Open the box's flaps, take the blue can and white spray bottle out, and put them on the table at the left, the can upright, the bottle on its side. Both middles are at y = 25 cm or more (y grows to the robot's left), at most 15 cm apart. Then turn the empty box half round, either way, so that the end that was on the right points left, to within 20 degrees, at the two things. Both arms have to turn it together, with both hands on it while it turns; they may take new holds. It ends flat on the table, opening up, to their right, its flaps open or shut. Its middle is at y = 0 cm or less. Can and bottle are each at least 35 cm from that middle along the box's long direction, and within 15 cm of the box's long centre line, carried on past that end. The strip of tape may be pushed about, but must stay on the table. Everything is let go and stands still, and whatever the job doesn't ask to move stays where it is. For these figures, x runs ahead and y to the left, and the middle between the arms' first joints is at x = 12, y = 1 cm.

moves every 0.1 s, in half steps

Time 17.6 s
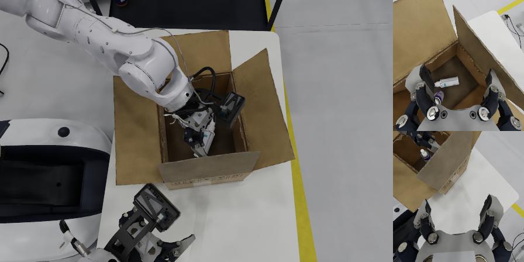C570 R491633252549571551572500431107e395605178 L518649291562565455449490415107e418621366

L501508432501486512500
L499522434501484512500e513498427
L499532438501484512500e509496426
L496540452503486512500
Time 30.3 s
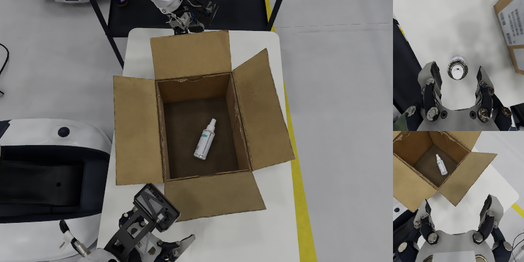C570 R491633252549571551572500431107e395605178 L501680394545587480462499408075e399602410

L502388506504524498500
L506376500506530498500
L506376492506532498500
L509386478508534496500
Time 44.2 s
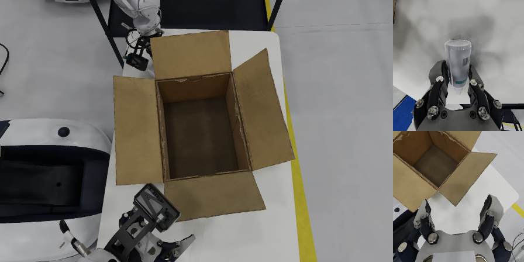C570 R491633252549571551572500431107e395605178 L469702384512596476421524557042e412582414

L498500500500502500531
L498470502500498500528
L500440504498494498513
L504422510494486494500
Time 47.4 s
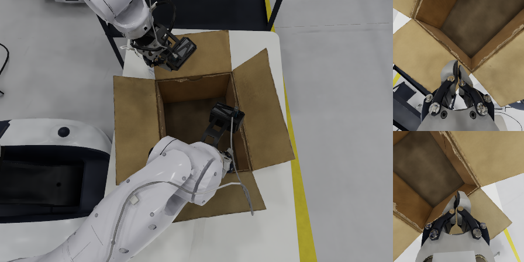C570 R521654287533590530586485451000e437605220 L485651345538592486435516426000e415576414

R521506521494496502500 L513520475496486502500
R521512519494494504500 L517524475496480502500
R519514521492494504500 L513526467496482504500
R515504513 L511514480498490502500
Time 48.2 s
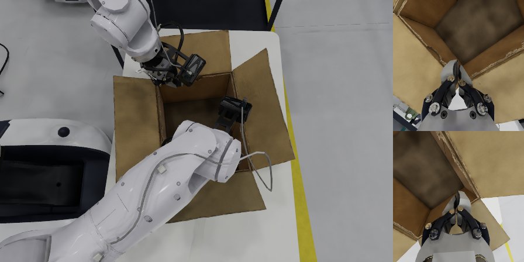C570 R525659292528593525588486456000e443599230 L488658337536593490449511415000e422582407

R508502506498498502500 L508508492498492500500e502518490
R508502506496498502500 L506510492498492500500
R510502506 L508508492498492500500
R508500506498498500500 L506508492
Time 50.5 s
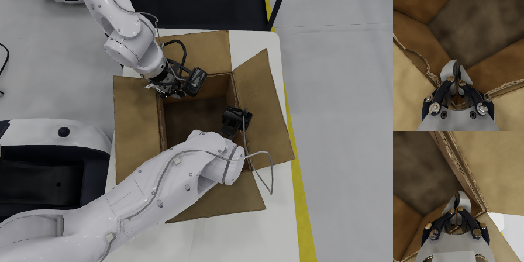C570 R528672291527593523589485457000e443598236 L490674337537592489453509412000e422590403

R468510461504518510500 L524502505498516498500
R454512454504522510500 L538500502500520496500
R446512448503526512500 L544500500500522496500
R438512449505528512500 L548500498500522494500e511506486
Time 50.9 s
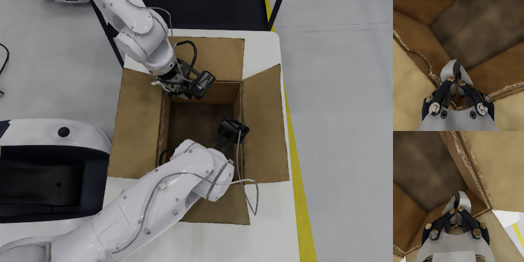C570 R520672283525594522581492442000e438604226 L497674336537591482440509421000e424590402

R438512453506528510500 L548500498500522494500e511508484
R432512459505528512500 L548498492498520494500
R429512465505528512500 L550498492500520492500
R427512471505530512500 L553498488500522492500
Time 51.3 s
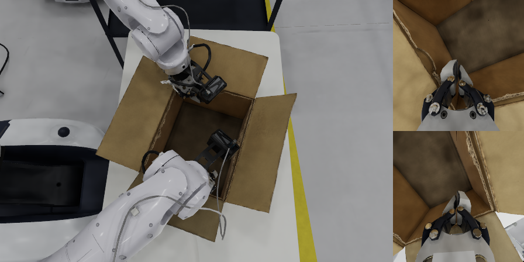C570 R509671277524595522568500427000e430611216 L506673333538589474428511432000e427591398

R425512477507530512500 L551498486500524492500
R423510487508530510500 L549500482500524492500
R422512493508532510500 L549500478500522490500
R424512503509532512500e461514468 L551500476498522490500
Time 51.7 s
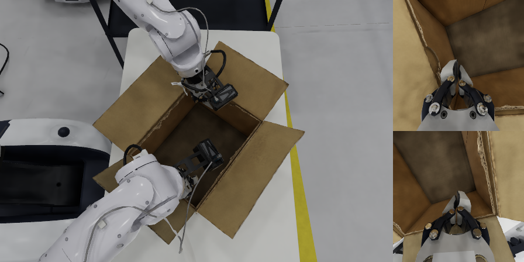C570 R496671275523595522549508413000e422616210 L516673327539586466417516446000e432590391

R426510509511532513500e465510468 L549500472498524490500
R431508515510530510500 L547498470500522490500
R433508523512532511500 L545498468501522488500
R439508531514532511500 L546498466499522488500
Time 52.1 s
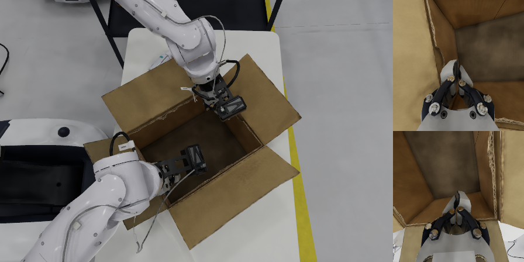C570 R485671278524594524526518405000e416619207 L524672318538582457410521461000e438591382

R444508538514532511500e472518505 L544500466499520488500
R452508542514530509500e476516511 L542500466499518488500
R456506542514528509500 L536498464498518490500
R462508538512522509500 L529498469500514492500
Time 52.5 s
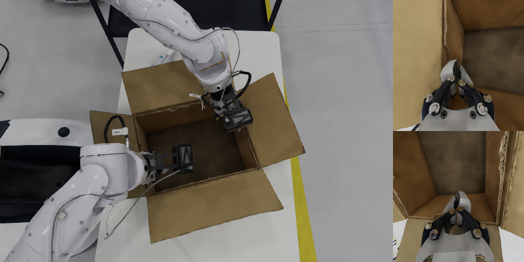C570 R478671286526593528505527404000e411622210 L531672309537578449407527474000e441591371

R473506533510518508500 L525500477500512492500
R489502520506510506500 L508496490500506494500
R499498512e493508518 L496492500
R504480504e504502510 L490472502
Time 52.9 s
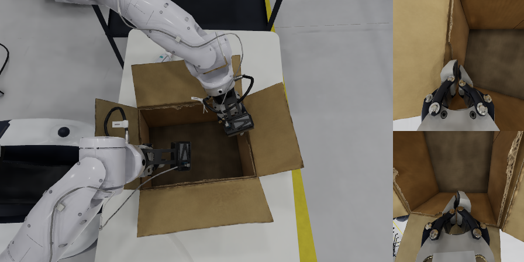C570 R477670289524592529499530405000e411624213 L532671307538577448407530477000e442590368

R502460504 L492454496
R504448502 L498444496e497488532
R508444500 L498444496e495490528
R518448491501490488500 L484442507494496504500
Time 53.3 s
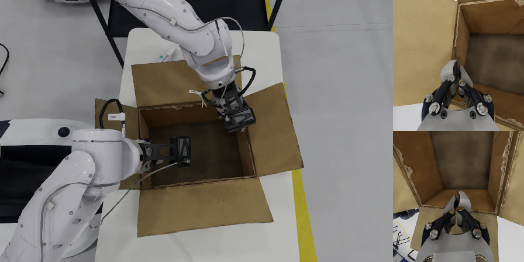C570 R477661290524592530500531405000e414622213 L531661307538577448407530477000e441588376

R529450481501482480500 L469444525490492508500
R539458476499478482500 L462446536488490507500
R545464476497478484500 L456450534490490508500
R537474482497484488500 L463462522492492506500
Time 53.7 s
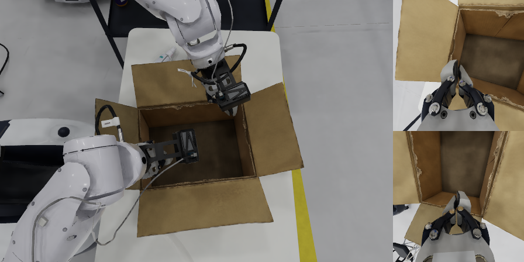C570 R484653287530589533518529406000e417618208 L524651314538575445408523468000e436585390

R543480484494482490500e535468479 L461468522494492506500
R553480486491474488500e549456480 L451468526494490508500
R567480481485472485500 L443472530494486508500
R567486487484472489500 L437478527494486510500
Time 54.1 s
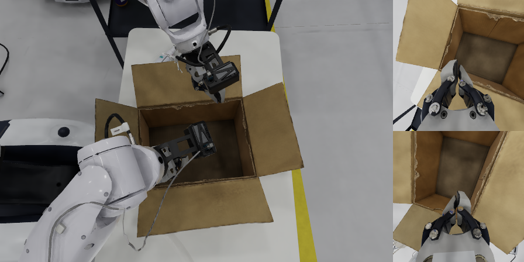C570 R494650284531589533538520410000e425611206 L514645319539574446411516458000e429584400

R564492491482472491500 L431488521497486512500e454506546
R564494497482472491500e556450510 L431494519502484510500e454508540
R564498499482472493500e555446514 L426500505501482512500
R568498497480472491500 L424508501505482514500
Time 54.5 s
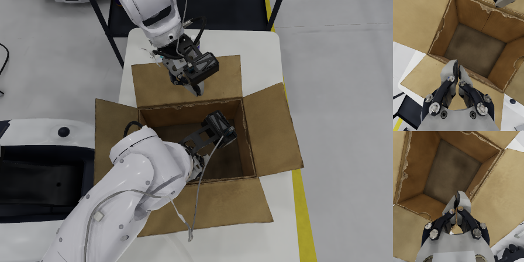C570 R506650284529592528558506418000e435603209 L501644323540578452416510446000e421585407

R566504501480472491500 L426516491509484514500
R560508507482472491500 L429522485511484515500
R558512507480474493500 L431530477513484517500
R556516506480474493500e536458544 L433536469515484519500
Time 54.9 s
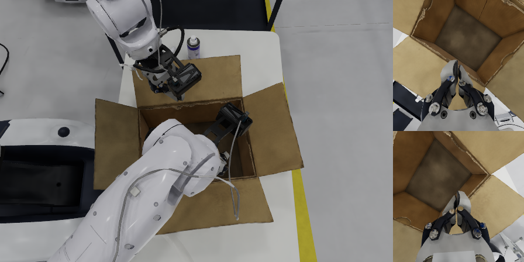C570 R518653285529593521573492432000e442597217 L489649321537586465424507435000e421586407

R534508505488486495500e525468523 L459524476507492512500
R528508501488488495500 L467524479508494510500e513520479
R530514505488484495500 L471530485512490511500
R528516505488484495500 L467528477510492510500
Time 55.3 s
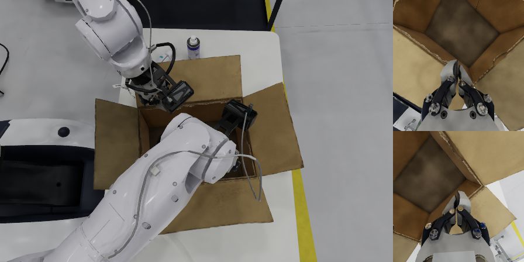C570 R524656286530594516580485442000e446593223 L483654317533591474429506430000e424589402

R518508503492492498500 L481518487506496508500
R514510503492494498500 L484520491506496506500
R514512505492492498500 L486520493508494506500
R510512504494492498500 L482520491506496506500
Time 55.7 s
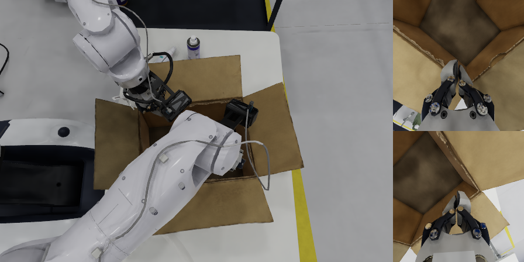C570 R527658287531594513583480448000e447591227 L480657315530593479431506428000e427591398

R510508502496494498500 L488518493504498506500
R510508500496494500500 L488518495506498506500
R510510502494494500500 L488516495506498504500
R510508502494494498500 L488514493504498504500
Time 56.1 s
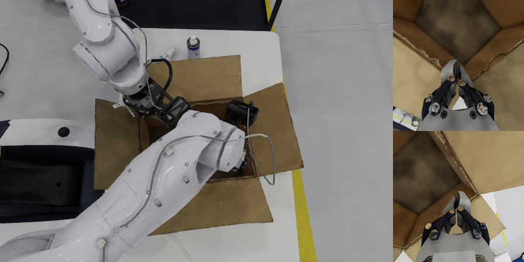C570 R528660287531595511585478452000e447590230 L478659314528594482432506427000e428592396

R506506502496496498500 L490512498504498504500
R504504500 L492510498
L496506500
L496504500
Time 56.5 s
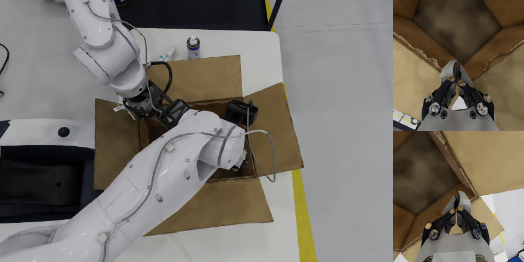C570 R529661287531594510585476454000e448590232 L478660314527595483433506426000e429592395

L496504500
L496502500
L496502500
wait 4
R502518502500498500500 L496520498500502506500
R506538502502496498500 L492540498500504510500
R504556502502496498500 L490554498501506512500
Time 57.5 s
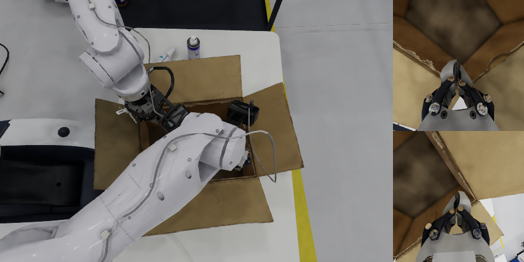C570 R532663288534593512586475455000e447590234 L476666313522596483431503428000e429594393

R500566500500496498500 L490556498501506514500
R496564500 L492548496501506512500
R494556500500496500500 L494542498502504510500
R494534490500500502500 L496524506500504504500
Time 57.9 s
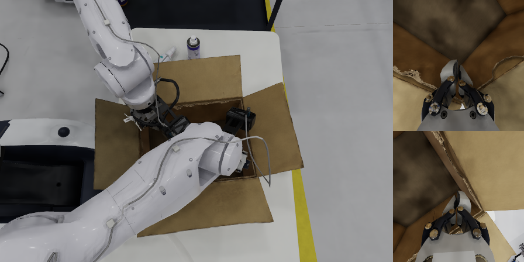C570 R533672288535593513586473457000e446592238 L475674312514598483428498431000e430597390

R491520476 L497508516
R482510463504510508500 L511500521500510496500
R472510453505518512500 L523498517500516494500
R462510442505524514500 L535498518500518490500
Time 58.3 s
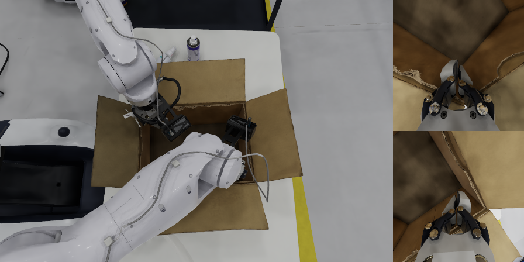C570 R530673282532594513584479450000e445594231 L477675314515597481422500438000e429596392

R455508438505528516500 L541498522501520488500
R447510440507528516500 L543498520502520490500
R444510444509528516500 L545498518502520490500
R438510447509530516500 L548498512501520488500
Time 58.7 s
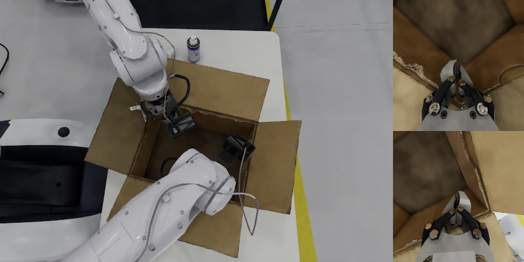C570 R521673271525596513574490433000e442598218 L484675317519596478413506451000e430594392

R436508451509532516500e463530440 L548498508501520488500
R432510459509532516500e460530444 L550498506501518488500
R427512465511534517500 L552496504499518488500
R427510471511534517500 L552496500499518488500
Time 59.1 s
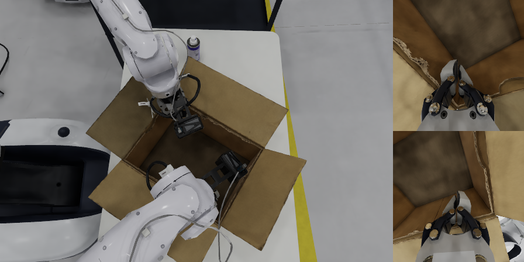C570 R509672264519597515556502417000e435602208 L493674316523594474407513465000e432592391

R427510477511534517500 L552496498499518488500
R429510485511532517500 L552496494498516490500
R428510491511532517500 L550496494498516490500
R432508499511534517500e469506467 L550496490499514488500e511506476
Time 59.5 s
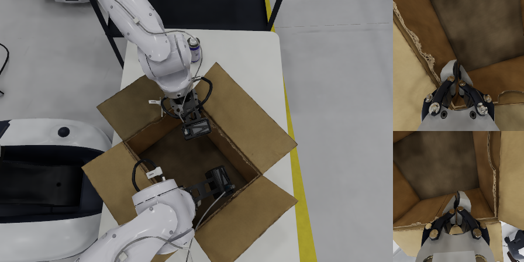C570 R497672262513597520534514407000e428605201 L502674314526592469405519477000e435591387

R436508503511532517500e471504469 L551498488499512488500e509508474
R442508505511530515500 L549496482496512490500
R441510511511532515500 L547496480496512490500
R445508518513534517500 L549496478496512490500
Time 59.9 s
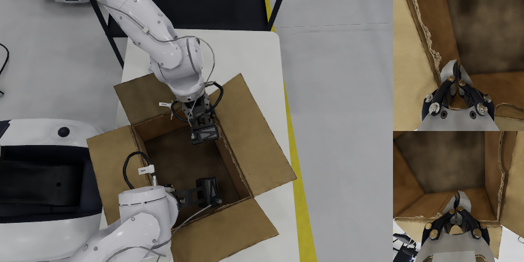C570 R487672264510596525510524403000e423607197 L511674309529589464404526486000e437592381

R447508522513532517500 L547496478496512490500
R455508520513528515500 L541496480496508492500
R461508520511524513500 L535496483496506494500
R479504515506514510500e492506500 L516492491
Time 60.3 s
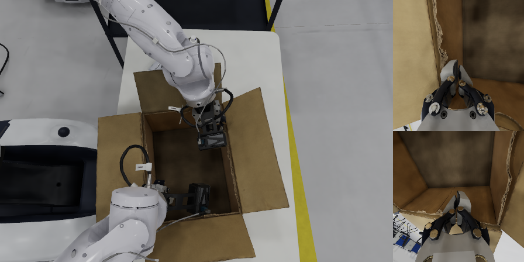C570 R482672267509595530490531405000e418611196 L517673304530586459405529492000e440592375

R495498512504504506500 L498490498
R504474504 L494468500
R506452502 L496448498
R506440502 L502434496
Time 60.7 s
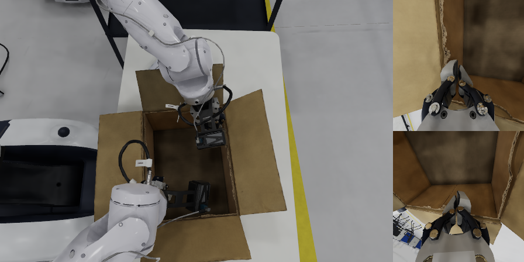C570 R481667269506595532488532406000e420609196 L516667304531586460405530492000e440590378

R506440502 L502436496
R504442496508496498500 L502440502496500498500
R503446488516494497500 L504440508492498500500e491494528
R503434476518496495540e482472455 L503430518494496500540e489492534
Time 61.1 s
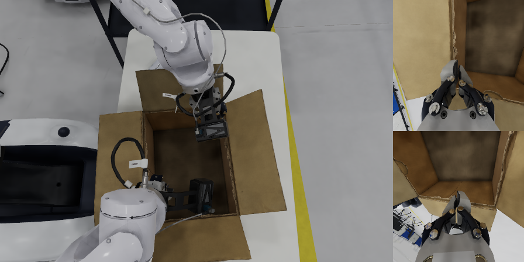C570 R482655269507592539492540409003e421605192 L516656305531586458405530490003e439587382

R495428474516496495540e480466449 L503418520496492498540
R499420472510496490540 L501410522498492498540
R503412476507496488540 L503406520498490498540
R499424484502494496540 L505418516498490496540
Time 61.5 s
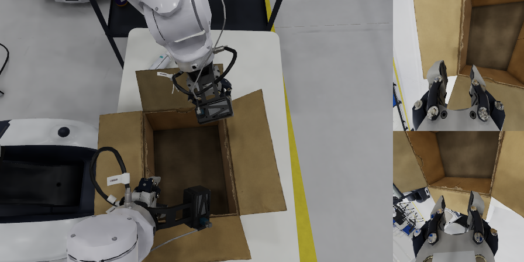C570 R481640264509588546497546411058e418599184 L515640309534585460406529484056e438582388

R500436490500494500540 L504432508498494496540
R504462496500498500540e515466487 L502462504500496498540
R502484498500500498528e507476488 L504482502500498498530
R500498494498500500516 L502494502498500500518
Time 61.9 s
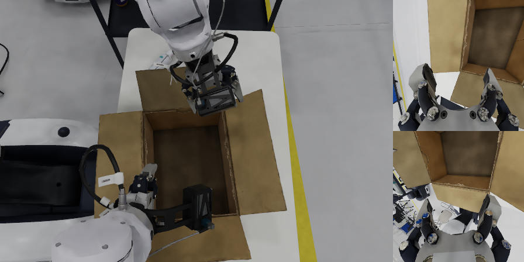C570 R481633264508588546499546411104e421594182 L515634310535585461407531482102e438580390

R500500498500500500505 L502496502498500500507
L502496502
L502496502
L502496502
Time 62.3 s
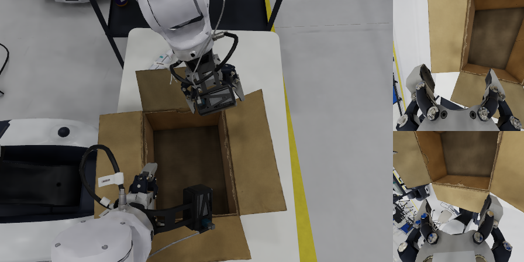C570 R481633264509588546499546411106e421593182 L516634310535585460407530482106e438580390

hold
hold
hold
hold
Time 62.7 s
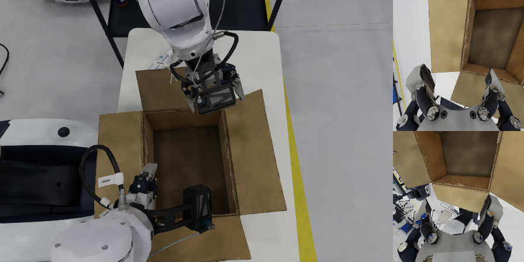C570 R481633264509588546499546411106e421593182 L516633310535585460407530482106e437580390

hold
hold
hold
hold
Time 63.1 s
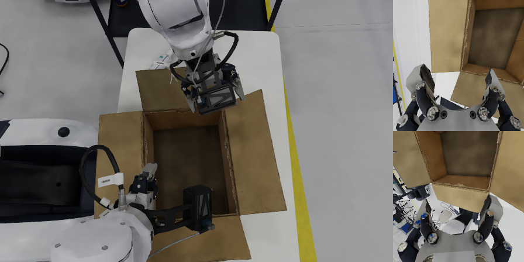C570 R481633264509588546499546411106e421593182 L516633310535585460407530482106e437580390

hold
hold
hold
hold
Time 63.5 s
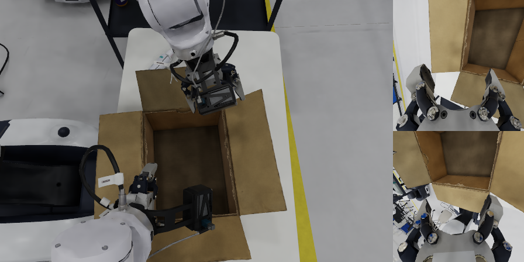C570 R481633264508588546499546411106e421593182 L516633310535585460407530482106e437580390

done
